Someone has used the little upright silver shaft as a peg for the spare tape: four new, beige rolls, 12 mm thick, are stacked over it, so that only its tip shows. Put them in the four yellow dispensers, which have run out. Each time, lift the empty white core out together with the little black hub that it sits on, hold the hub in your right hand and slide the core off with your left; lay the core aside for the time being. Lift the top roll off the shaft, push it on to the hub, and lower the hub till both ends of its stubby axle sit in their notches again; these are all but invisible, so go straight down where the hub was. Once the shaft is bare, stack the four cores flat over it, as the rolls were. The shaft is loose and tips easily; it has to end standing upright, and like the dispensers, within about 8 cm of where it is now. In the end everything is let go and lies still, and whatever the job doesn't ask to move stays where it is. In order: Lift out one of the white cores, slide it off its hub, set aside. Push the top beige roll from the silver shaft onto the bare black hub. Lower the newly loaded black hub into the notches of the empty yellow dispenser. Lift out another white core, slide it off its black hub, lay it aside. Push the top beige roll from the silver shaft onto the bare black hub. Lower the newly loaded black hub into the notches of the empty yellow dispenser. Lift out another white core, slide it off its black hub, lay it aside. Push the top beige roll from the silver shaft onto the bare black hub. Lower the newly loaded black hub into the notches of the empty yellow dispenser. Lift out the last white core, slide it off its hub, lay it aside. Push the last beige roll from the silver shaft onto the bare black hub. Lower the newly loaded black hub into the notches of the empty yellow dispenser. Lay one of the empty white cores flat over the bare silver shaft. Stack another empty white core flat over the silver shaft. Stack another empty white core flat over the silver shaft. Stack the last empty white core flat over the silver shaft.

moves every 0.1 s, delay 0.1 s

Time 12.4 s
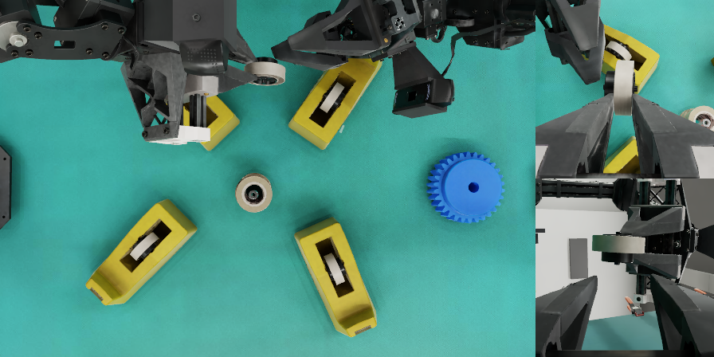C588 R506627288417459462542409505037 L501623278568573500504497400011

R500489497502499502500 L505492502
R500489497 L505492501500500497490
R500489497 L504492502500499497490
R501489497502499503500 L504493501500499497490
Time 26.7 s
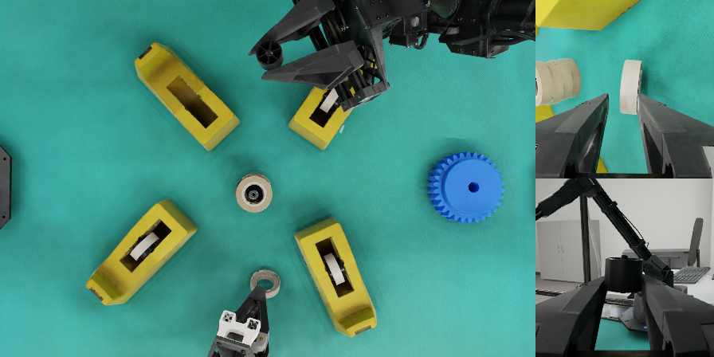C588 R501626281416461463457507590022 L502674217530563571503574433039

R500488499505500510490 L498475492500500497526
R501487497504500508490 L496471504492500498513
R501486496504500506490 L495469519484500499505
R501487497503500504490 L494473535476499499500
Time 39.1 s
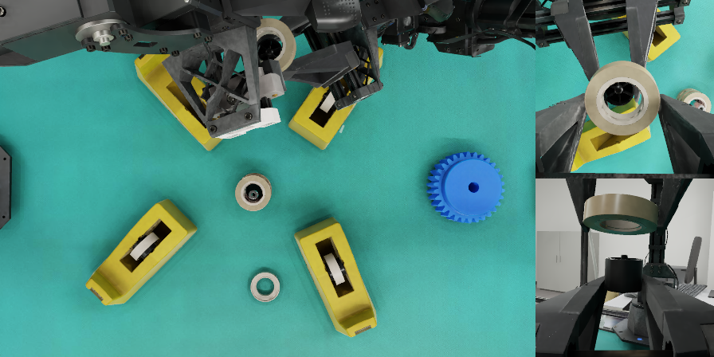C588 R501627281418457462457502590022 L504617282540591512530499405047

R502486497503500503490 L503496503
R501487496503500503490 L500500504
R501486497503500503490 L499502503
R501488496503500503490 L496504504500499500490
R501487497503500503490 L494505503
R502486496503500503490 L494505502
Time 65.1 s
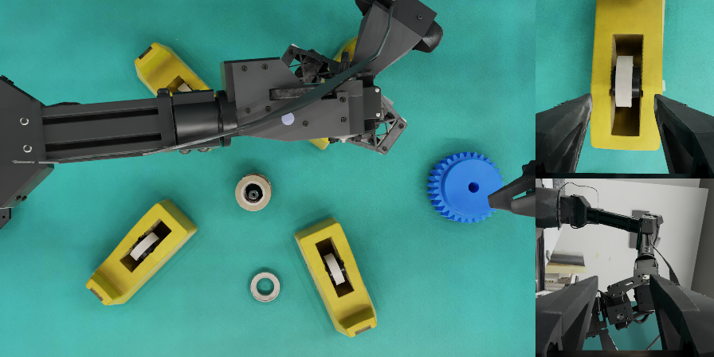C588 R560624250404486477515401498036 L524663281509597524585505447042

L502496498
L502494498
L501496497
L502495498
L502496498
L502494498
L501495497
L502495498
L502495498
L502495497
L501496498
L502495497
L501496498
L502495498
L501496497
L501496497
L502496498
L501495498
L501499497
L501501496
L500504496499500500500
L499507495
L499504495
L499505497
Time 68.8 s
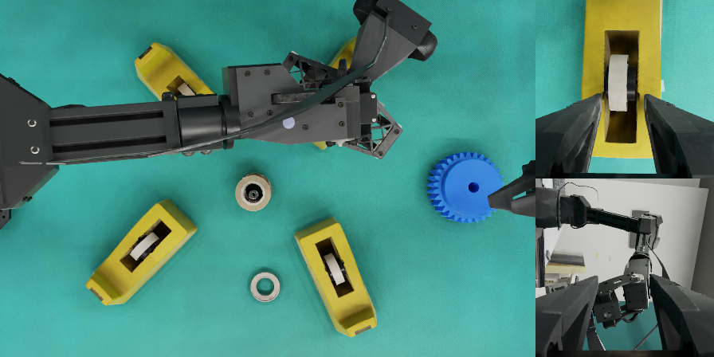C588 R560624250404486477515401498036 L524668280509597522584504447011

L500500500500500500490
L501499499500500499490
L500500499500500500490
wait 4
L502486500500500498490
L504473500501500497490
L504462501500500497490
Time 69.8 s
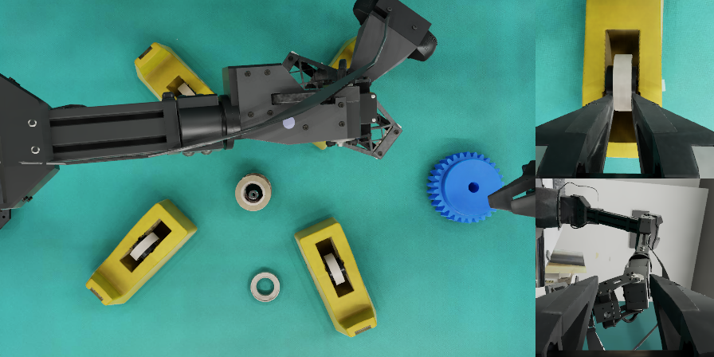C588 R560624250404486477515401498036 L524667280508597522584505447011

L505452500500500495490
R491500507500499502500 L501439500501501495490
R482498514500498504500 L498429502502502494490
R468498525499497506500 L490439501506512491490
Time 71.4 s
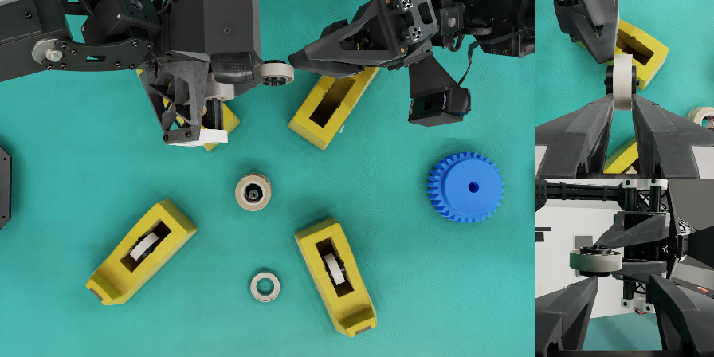C588 R508628288416460462541409506036 L502626279567575502505498400011

R494490500502498503500 L499487499498500496490
R500489498502499503500 L501493500
R500489496502499502500 L501496500
R501489497 L501495501
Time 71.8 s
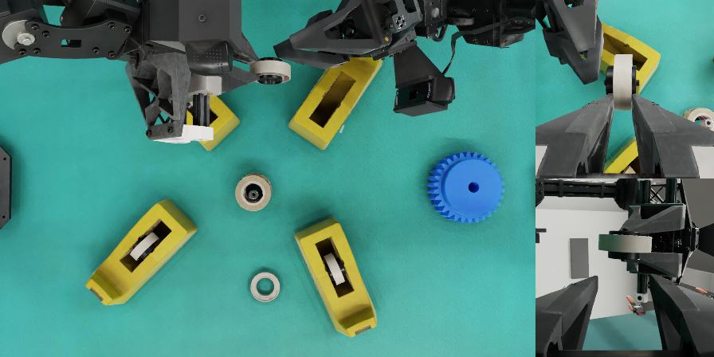C588 R507628289417460462542409506036 L502624279568573500504497400011

R501489496 L501495501
R501489496 L501494501
R501488497501499503500 L501495501
R501488497502499503500 L502495501
R501489496 L501495501
R501489497 L501495501
R501490497 L501496501
R501489496 L502496501
R501489496 L501495501
R501489497 L502494501
R501489497 L501495502
R501489497 L501496501
R502489496 L501495502
R501490496 L501494501
R501490496 L501496501
R501490496 L501494501
R501489496 L501495501
R501489496 L501495502
R501488496502499502500 L501495501
R501489497 L501495502
R497487493502500503500 L502494501
R493485489502500504500 L501495502
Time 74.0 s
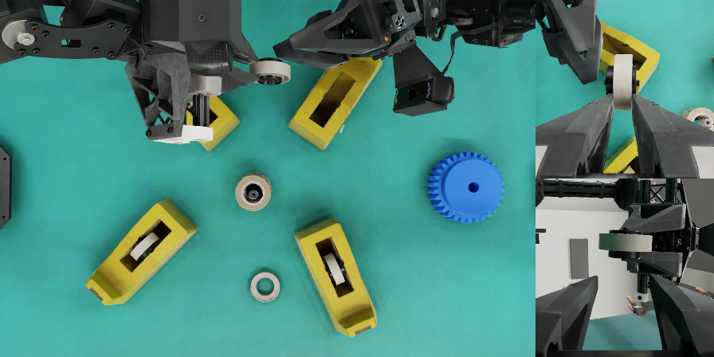C588 R506628289417459462542409506036 L502624279568573500504497400011

R488483489502500504500 L501495501
R487481491502499503500 L502495501
R488482494502500503500 L501494501
R490483496502500503500 L502494502
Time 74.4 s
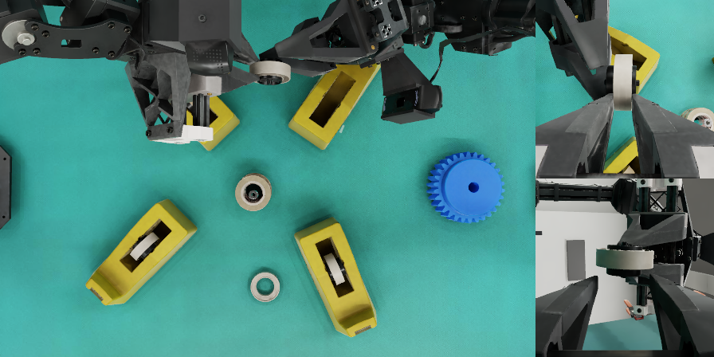C588 R502626286418458461543410506036 L502624279568573500504497400011

R495487494 L501495501
R499490492 L501494501
R501491493 L502494501
R501491496 L502495502
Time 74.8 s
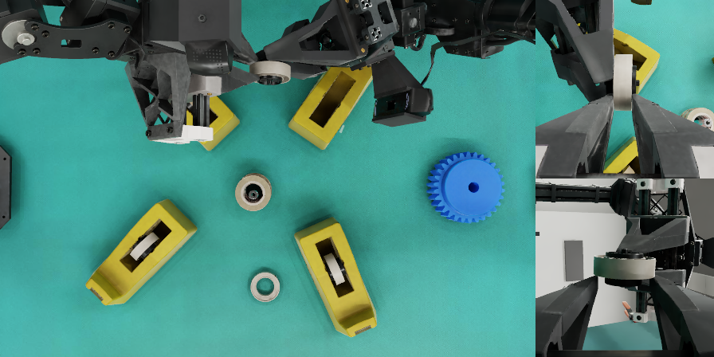C588 R500625285418458461544410506036 L502624279568573500504497400011

R502490497 L502494501
R502491496 L502495501
R502490497 L501495501
R502489497 L501495502
R502491496 L501495502
R502490497 L501495501
R502491497 L501495501
R502490497 L502495501
R502490497 L501494501
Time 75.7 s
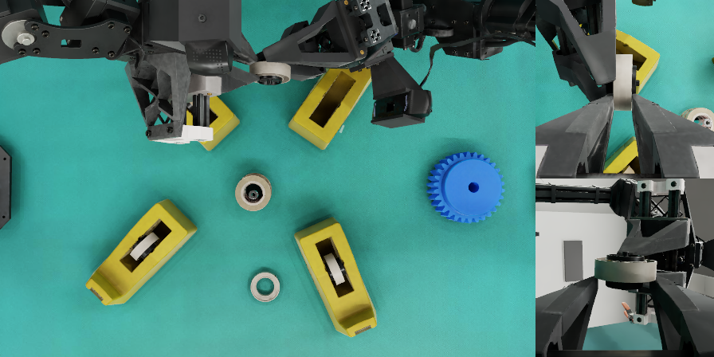C588 R500625285418457461544410505036 L502624279568573500504497400011

R502493498 L501495501
R502494497 L502495501
R501494498 L501495502
R501494499 L501495502
R501495499 L502495502
R501495499 L502495501
R501495499 L501496501
R501495499 L501495501
R501494499 L501495502
R501495499 L501495502
R502494499 L501495502
R501494499 L501495501
R501494499 L501495502
R502494499 L502494502
R502495500501500501464 L501495501
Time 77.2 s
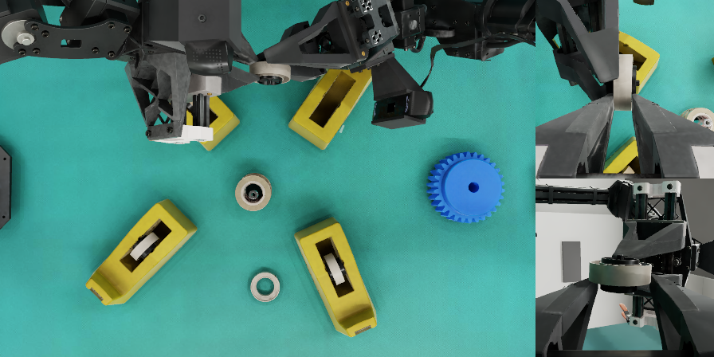C588 R500624284418457461544411505036 L502624279568573500504497400011

R501495500501501500464 L501495502
R501495499500500501471 L502494501
R501496499500500501472 L502494502
R501496499500500500472 L502494502
R501496499 L502496501
R501497499 L502495502
R501496500 L501496501
R501496500 L502494501
R501495500 L502496495
R501497500 L501497488500500499490
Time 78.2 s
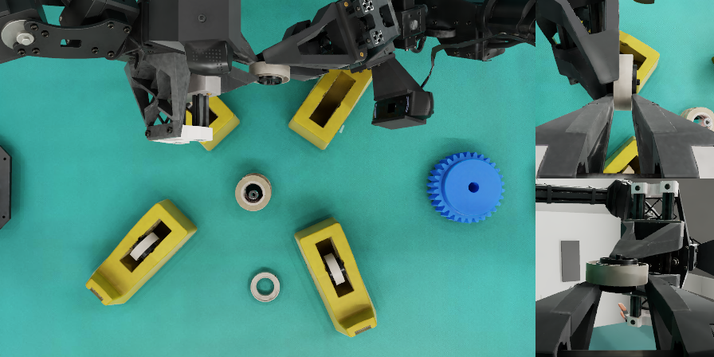C588 R500624284418457461545411505029 L501624279568573500504497400011

R501496499 L501498481
R501498501 L502498473
R502498503 L502500463
R502498507 L501501453
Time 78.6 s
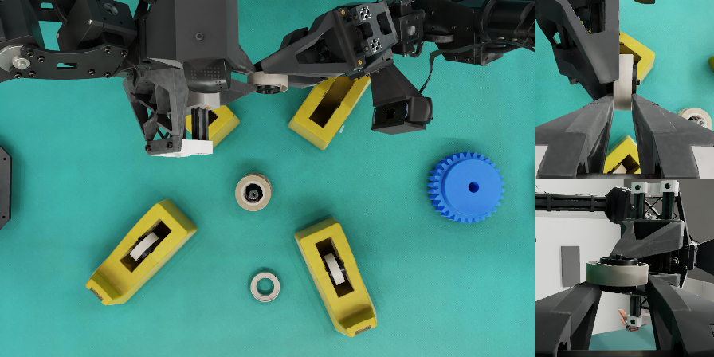C588 R499624281420457458544411506029 L501624275568573503507497400011

R502496511 L498517441508502505490
R503497519500505501490 L494532433517502510490
R505494525488501495490 L490544427523503514490
R506490535475497489490 L487552422525505517490
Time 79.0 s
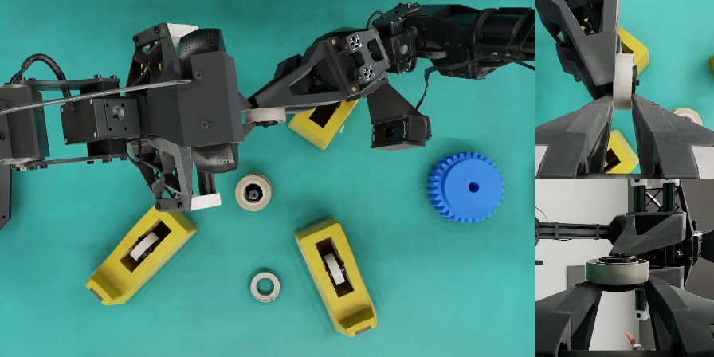C588 R499625277420459456540409512011 L499630259562577517513512402011

R507490525461487481490 L487546437526501515490
R504493508453478477500 L492535454527497511491
R502496500448474474500 L492535455526497510491
R502497502448475473500 L492533452525497510491
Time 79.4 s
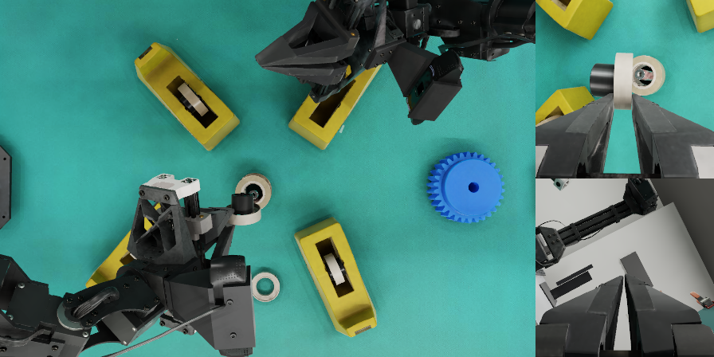C588 R501625282417459463501432573000 L493648238546577545508546412011

R501498502448475473500 L491534451524496510491
R501499502448475473500 L490534451524495510491
R501499501456479477500 L491536458522495509491
R502497502465484483500 L492539464519495507491
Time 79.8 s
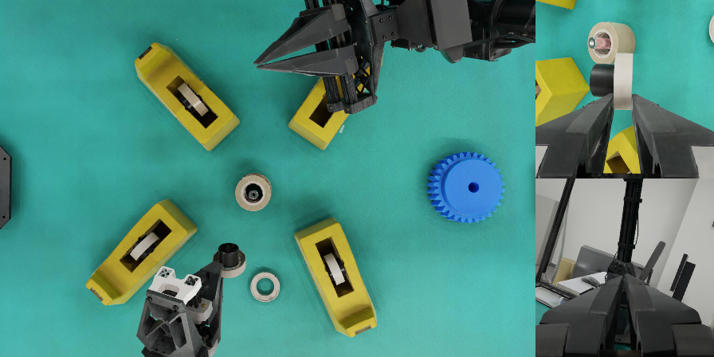C588 R501625280415461463466487593000 L488660224535568564504567426011

R502498501481491491500 L493539480512497504491
R502497501494497497500 L496535492506499501491
R502498501 L500527500
R502497502 L501521503500499499491
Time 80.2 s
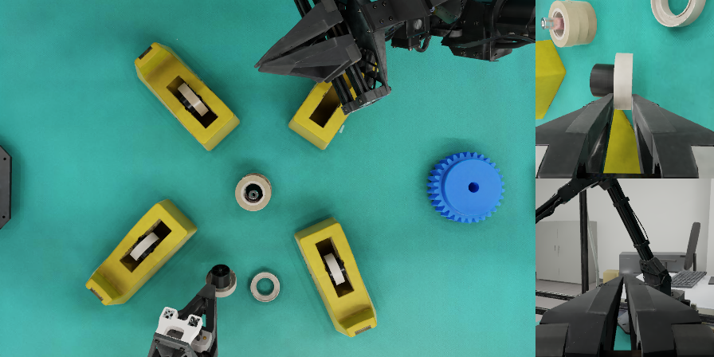C588 R501625280415462463458506591000 L486672219531563572503575434011

R502498501 L499513504
R501497501 L500506503
R501497501 L499503505
R502497501 L499502504
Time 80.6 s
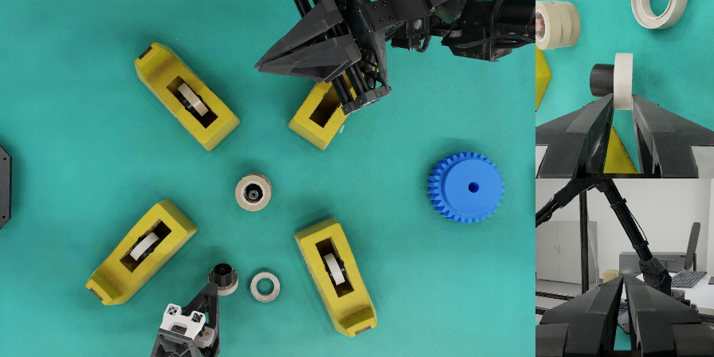C588 R501625280415462463458506591000 L486674219531563571502574433011

R502497501 L500501504
R502497501 L500502505
R502498500 L500501504
R502498500 L499501504
R502498502 L499502505
L500501504
R501498502 L499501504
R501498501 L500501504
R501499502 L500501505
R501498502 L500501504
R501499502 L500501504
R501499503 L500500505
R501498502 L500501504
R501498501 L500501505
R501497501 L500501504
R501497501 L499501505
R501500502 L499501505
L500500504
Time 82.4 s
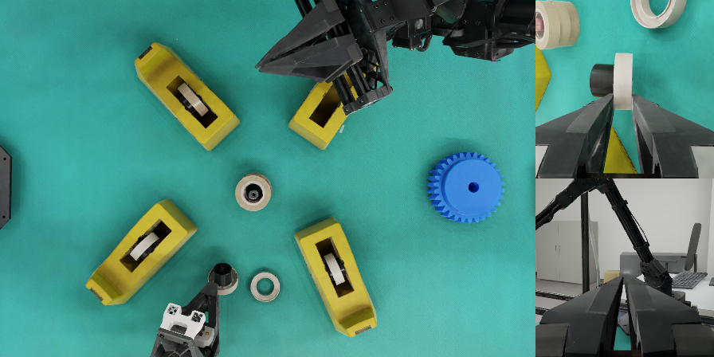C588 R502624280415462463458505591000 L486675219531563571502574433011

L500501504
R501500502 L500501504
R501500502 L500500504
R500500502 L500501504
L500501504
L500501504
L500501504
R503499501513505505537 L500492504
R505498500525510511537 L500483505
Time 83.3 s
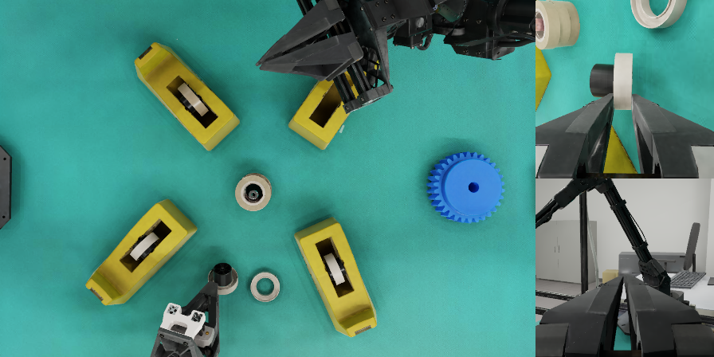C588 R502624280415462463460501592009 L486675219531563571502574433011

R506498501533514514527 L502472505500499498491
R505501501534514514508 L505463503498499497491
R505503501533514513500 L505456509498499497491
R504505502533514513500 L506449514498499496491
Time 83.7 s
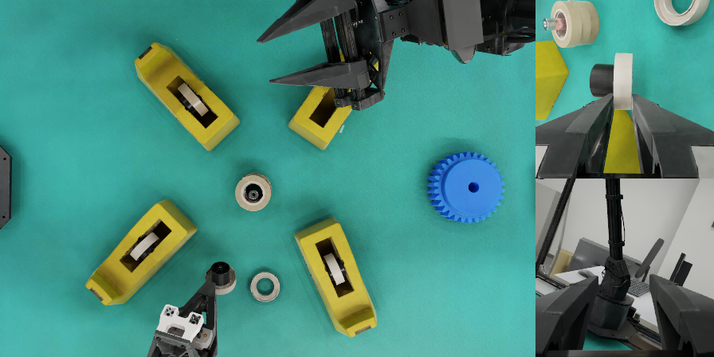C588 R503624282415464462480455587036 L486666221530563572501575434011

R504504501533514513500 L507451525496501493490
R504504501533514513500 L508455534494504491490
R505505502533514513500 L509462542493505490490
R504506501533514513500 L510466546492506489490
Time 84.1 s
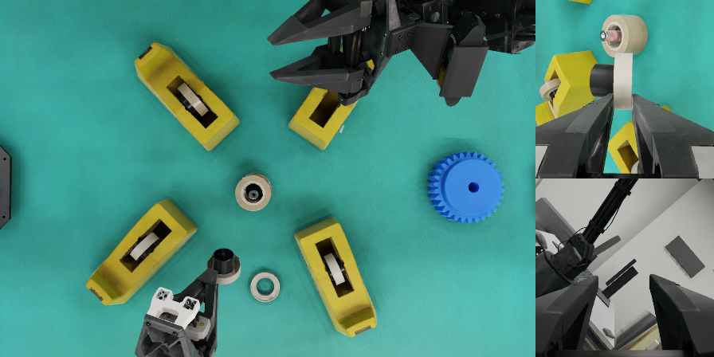C588 R504625284414466462504421561036 L489652230537565566503571429011

R504504502533514513500 L512469545492507489490
R504505501532514513500 L512469545492507489490
R503505502532514513500 L511469544492507489490
R504505502532514513500 L511469545492507489490
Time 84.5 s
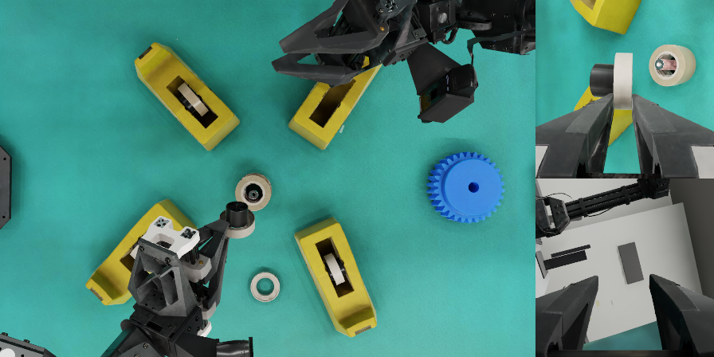C588 R506625285413468462526405519036 L494642244550566556504562422011

R503505502532514512500 L510470544491507489490
R504505502532514513500 L510471544491506489490
R502503502520510508500 L509474544491506490490
R501503502507504503500 L509476544491506490490
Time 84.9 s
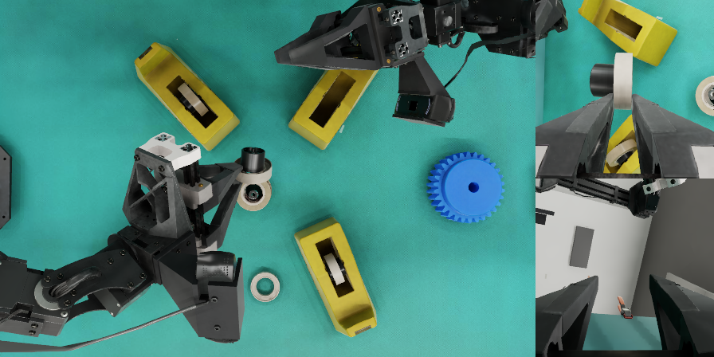C588 R507626286412470464540411478036 L498631259562565544503553416011

L509477541493504491490
L509477537495501492490
L506484530497500495491
L505485525498500496491
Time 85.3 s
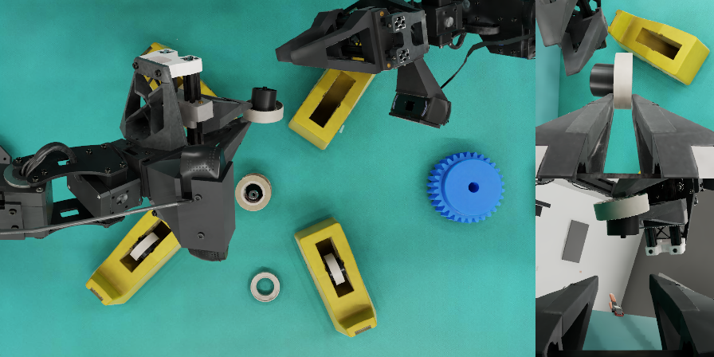C588 R507625286412470464540411477036 L500626273567563538503549413011

L505488520498499497491
L504490517499499497491
R500502499 L505491509499500497491
L505492505499500497491
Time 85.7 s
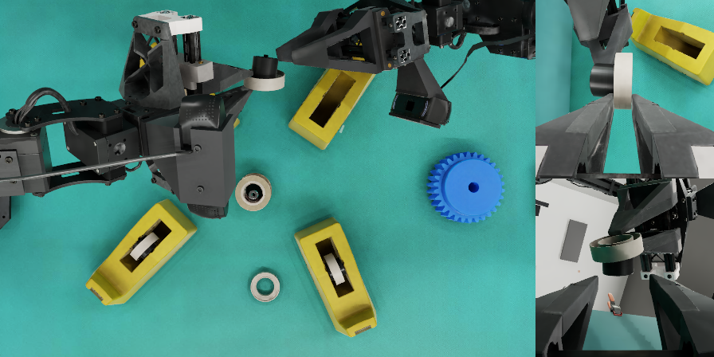C588 R507625286412469464540411477036 L500625278567564537503548412011

R499502501 L504494502499499497491
L505492501499499497491
L505493500
L504493500499500497491
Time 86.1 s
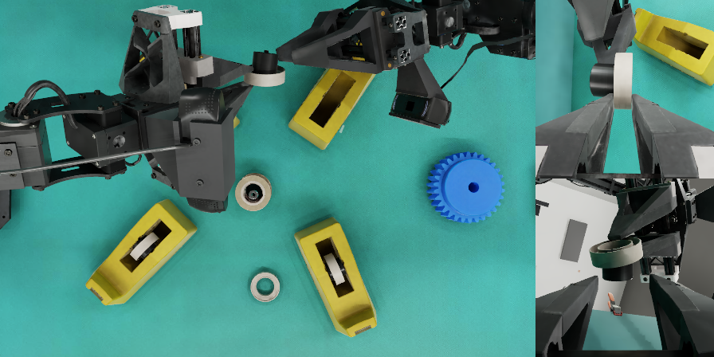C588 R507625286412469464540411477036 L500625278568564537503548412011

L504493500
R500502500 L504494500
L504493501
L504493501
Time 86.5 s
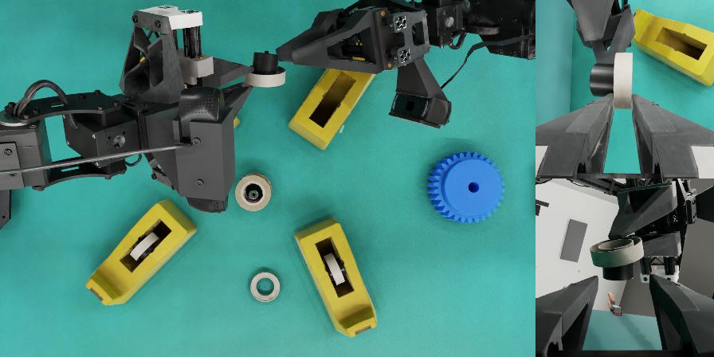C588 R507625286412469464540411477036 L500625278568564537503548412011

L504493501
L504493501
L504494501
L503493501
L504492501
L504494501
L503494501
L503494501
L503494502
L503495502
L503495501
L502496502
L502496501
L503496501
L503495501
R491497498501498499500 L503496501
R483493499503496497500 L503493501
R480492497503496497500 L502495502
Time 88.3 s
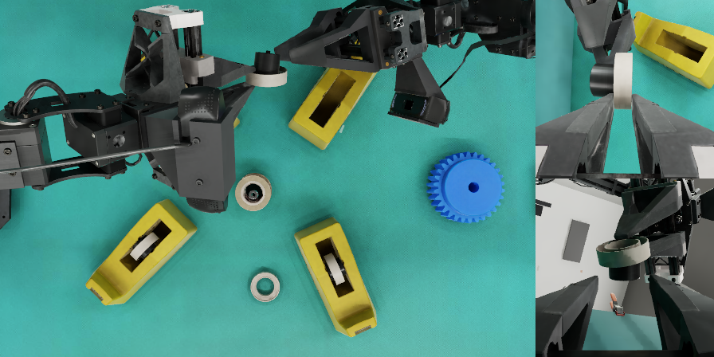C588 R505625287412471463539411477036 L500625278568563537503548412011

R481492496502498498500 L502496501
R485493495 L503495500
R488493494500499499500 L503495501
R492495495 L503495501
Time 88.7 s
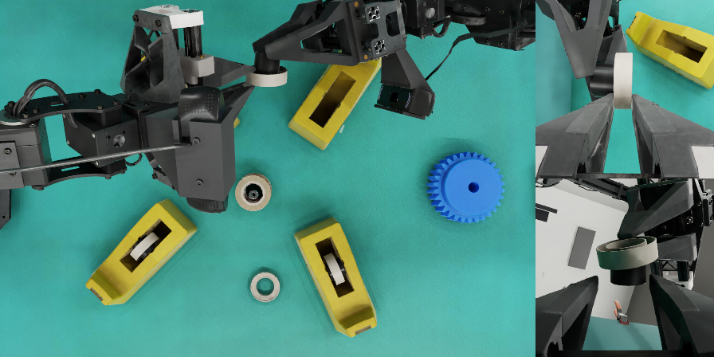C588 R500624287411474462536410477036 L501625278568563537503548412011

R495495496 L503495501
R497495497 L503496500
R498494496 L502495501
R497494496 L503495501
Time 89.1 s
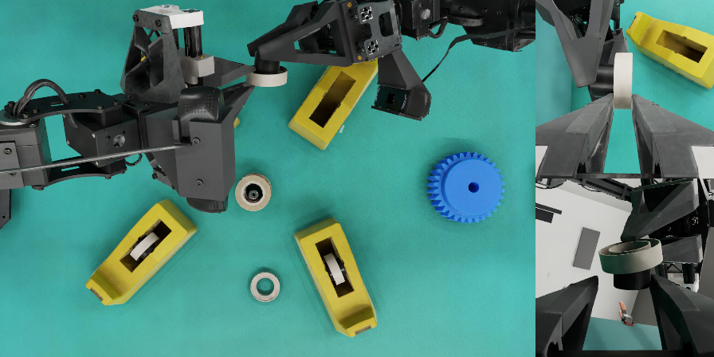C588 R500624287411475462535409477036 L501625278568563537503548412011

R497494496 L503495501
R498495497 L502496501
R498494497 L503494500
R498495497 L503495501
R498494495 L502495501
R498494497 L502496502
R498494497 L502496501
R498494497 L502496500
R498494497 L502496501
R498494495 L503495501
R498494496 L503496500
R498494496 L502496500
R498494496 L502496501
R497495496 L503496501
R498495496 L503496500
R498494496 L503495501
R498494496 L502496500
R498495496 L502496501
R498494496 L503496501
R498494497 L503496500
R498494495501499502500 L503496500
R498492495502498504500 L503495500
R497492493501498504500 L503496501
R498492493501498504500 L502496501
R498494494 L502496501
R498495495 L502495501
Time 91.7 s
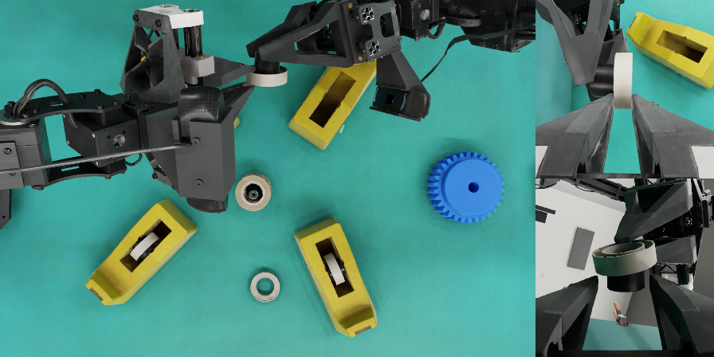C588 R500623286412473461538410477036 L501625278568563537503548412011

R498496496 L503496500
R497496497 L503496500
R497496497 L502496500
R498496496 L503496501
R498496497 L503496501
R498496497 L502496501
R498496496 L503495501
R498496495 L503496501
R498496496 L503495501
R498496497 L502496501
R498496496 L502496501
R498496496 L502496501
R498497496 L502496500
R497496496 L503496501
R498496497 L502496501
R499495496 L502496501
R498496498 L503496500
R498496497 L503496501
R498496496 L502495501
R498496496 L503496501
R498496496 L502495501
R498496496 L502496501
R498494496 L503496501
R498495497501499501464 L503495501
R498496496501499501464 L502496500
